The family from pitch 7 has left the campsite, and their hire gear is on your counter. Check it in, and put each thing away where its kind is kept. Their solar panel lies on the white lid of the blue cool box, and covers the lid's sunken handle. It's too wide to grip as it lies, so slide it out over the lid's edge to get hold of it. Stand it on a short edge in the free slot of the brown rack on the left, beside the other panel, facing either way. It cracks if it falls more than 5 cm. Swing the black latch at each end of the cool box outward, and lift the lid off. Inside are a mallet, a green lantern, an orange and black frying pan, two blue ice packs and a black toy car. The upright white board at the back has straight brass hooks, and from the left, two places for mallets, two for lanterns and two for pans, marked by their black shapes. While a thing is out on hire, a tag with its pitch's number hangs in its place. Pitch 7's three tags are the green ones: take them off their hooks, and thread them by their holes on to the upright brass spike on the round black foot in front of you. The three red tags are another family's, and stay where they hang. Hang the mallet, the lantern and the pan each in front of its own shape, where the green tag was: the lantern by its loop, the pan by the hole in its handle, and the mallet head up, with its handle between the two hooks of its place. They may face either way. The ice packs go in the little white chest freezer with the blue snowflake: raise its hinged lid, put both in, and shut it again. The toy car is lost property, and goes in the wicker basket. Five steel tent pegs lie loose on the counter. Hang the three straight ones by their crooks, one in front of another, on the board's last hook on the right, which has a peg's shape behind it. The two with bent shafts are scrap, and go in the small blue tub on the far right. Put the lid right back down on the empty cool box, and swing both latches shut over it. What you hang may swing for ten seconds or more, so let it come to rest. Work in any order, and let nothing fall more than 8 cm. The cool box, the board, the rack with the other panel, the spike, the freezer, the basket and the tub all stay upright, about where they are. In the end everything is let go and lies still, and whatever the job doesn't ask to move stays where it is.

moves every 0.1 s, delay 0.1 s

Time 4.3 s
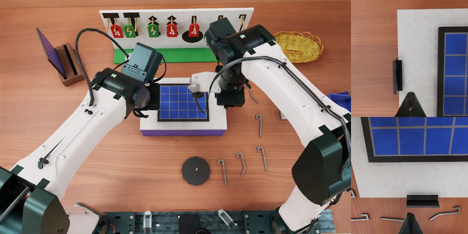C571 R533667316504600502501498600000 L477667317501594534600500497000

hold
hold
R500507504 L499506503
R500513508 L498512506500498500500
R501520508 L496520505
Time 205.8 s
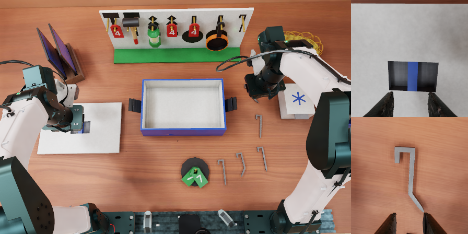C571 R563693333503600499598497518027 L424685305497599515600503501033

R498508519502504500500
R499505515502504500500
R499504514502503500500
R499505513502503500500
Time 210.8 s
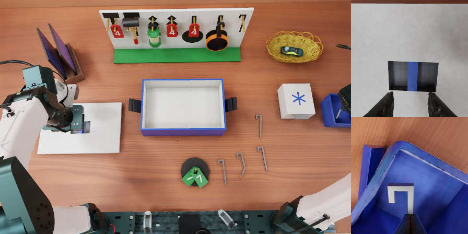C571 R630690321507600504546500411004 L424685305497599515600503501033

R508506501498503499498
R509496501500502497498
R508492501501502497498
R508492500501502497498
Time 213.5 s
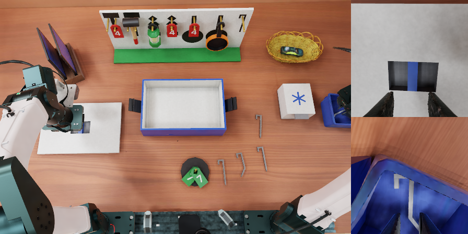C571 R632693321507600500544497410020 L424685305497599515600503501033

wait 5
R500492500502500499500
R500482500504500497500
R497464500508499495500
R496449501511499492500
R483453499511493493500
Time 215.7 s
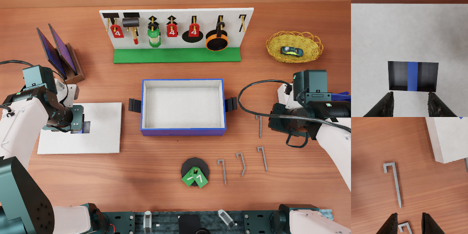C571 R572678306504598521597502475025 L424685305497599515600503501033

R486531496489493501500
R492524497491496501500
R493515497494496501500
R493507499498496502500
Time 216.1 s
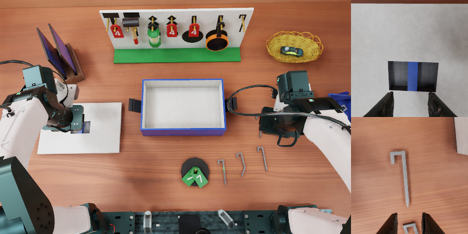C571 R569685305503599513598499480025 L424685305497599515600503501033

R493506499498496502500
R493506499498496502500
R493506499498496502500
R494505499498497501500
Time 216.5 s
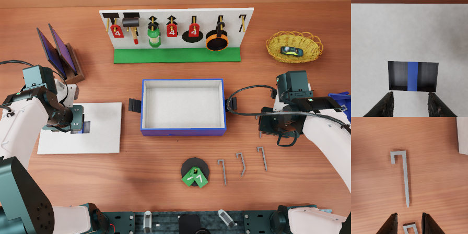C571 R569685305503599512598500481025 L424685305497599515600503501033

R495503499
R497502499
hold
hold
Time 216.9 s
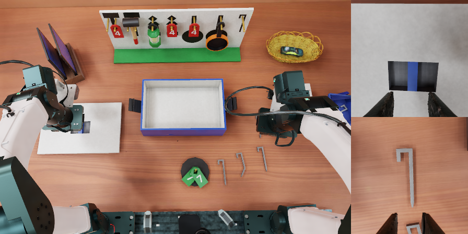C571 R567686305502599511599500483025 L424685305497599515600503501033

hold
R501508500497499500500
R502517501495498499500
R502521501493498499500
R503518502494498499500
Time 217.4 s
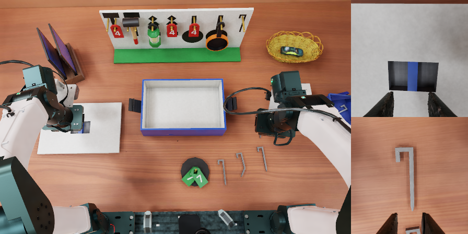C571 R567690305502600506599499485025 L424685305497599515600503501033

R503514503495498500500
R503509506497499500500
R502504507
R502502510501500500500
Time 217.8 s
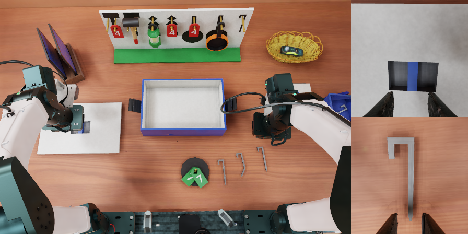C571 R567697303503600497599497488025 L424685305497599515600503501033

R502501511501500500500
R502503510500501500500
R502503510500501500500
R502501510
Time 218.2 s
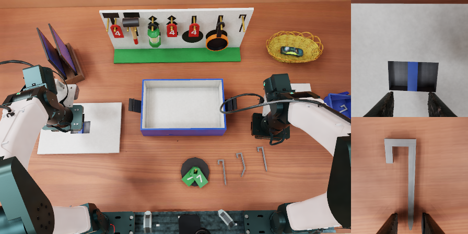C571 R567699303503600495599497488025 L424685305497599515600503501033

R502500508
R503501507
R503500507
R502500506
R502501506
R502501506
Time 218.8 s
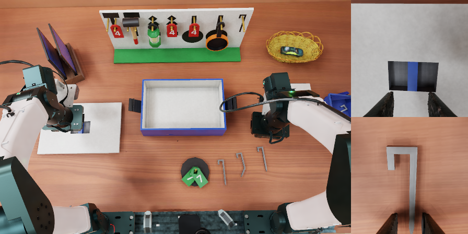C571 R567700304503600496599497488025 L424685305497599515600503501033

R502501504
R502501503
R502500502
R502500501
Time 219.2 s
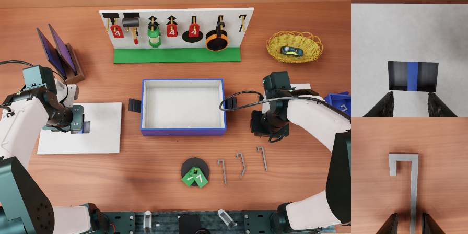C571 R567700305503600496599497488025 L424685305497599515600503501033

R502501501
R502501501
R502500501
R502501501
R502501501
R502501501
R502501501
hold
R502501500499501500476
R502501500499501500476
R501501499499500500493
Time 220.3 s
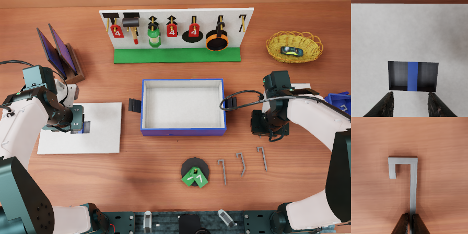C571 R567700306503600497599497488005 L424685305497599515600503501033

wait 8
R501492499502500500498
R501483499505501500498
R500465500512500501498
R499447501520500501498
R496442512528499500498
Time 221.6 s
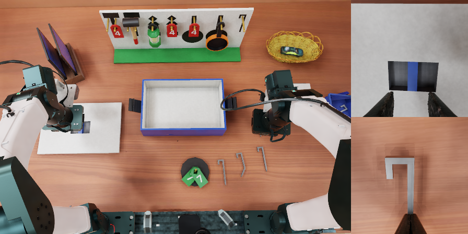C571 R567695306502600503599498488004 L424685305497599515600503501033

R494448520531499499498
R491463530532498498498
R489472536533498496498
R490477537533499495498
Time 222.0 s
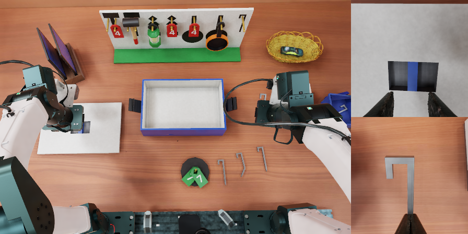C571 R564679316499592540600505492003 L424685305497599515600503501033

R491479536532501494498
R493479536532501494498
R493480537532501494498
R494488535530501493498
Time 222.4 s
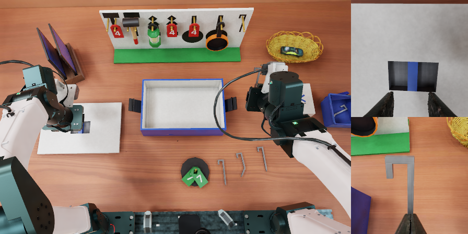C571 R558669333498565576600507497003 L424685305497599515600503501033

R493493534528501493498
R493494533527501493498
R493493534526501493498
R496499534519501493498
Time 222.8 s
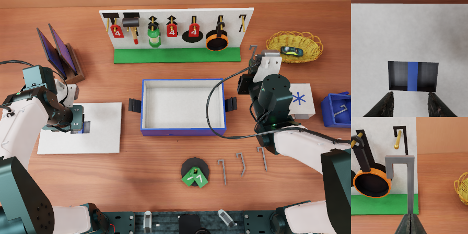C571 R554663347498529596600506501003 L424685305497599515600503501033

R497502537513502494498
R499496535509502496498
R501493530506502498498
R502490518504502499498
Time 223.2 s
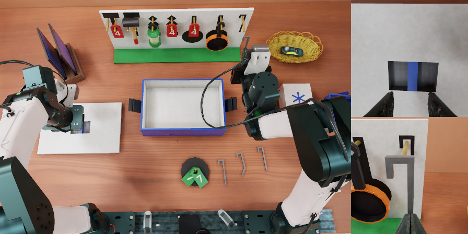C571 R551668358498517599600500502004 L424685305497599515600503501033

R503488510504502500498
R504488505503502500498
R504489504503502500498
R504489504503502500498
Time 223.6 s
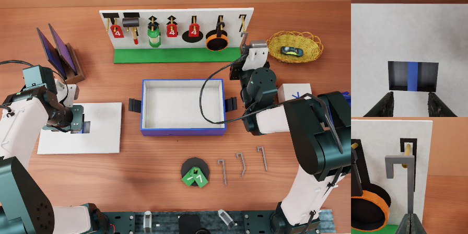C571 R551668361498516599600499502004 L424685305497599515600503501033

R504489503503502501498
R503491502
R503492501
R502493501
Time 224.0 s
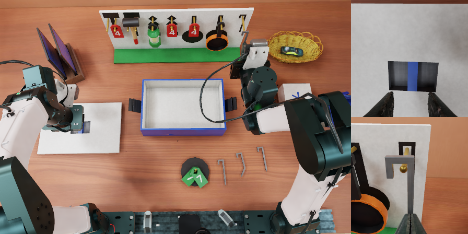C571 R551667362498515599600499502003 L424685305497599515600503501033

R502493501
R501494500
R501495500
R501495500
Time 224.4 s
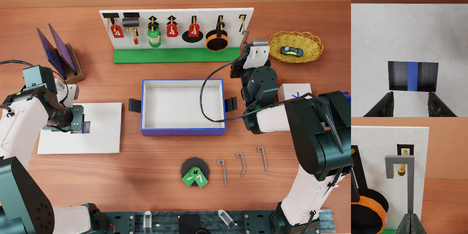C571 R552666362499514599600499501003 L424685305497599515600503501033

R500496500
R500496500
R500496500
R500496500
R500496500
R500497500
hold
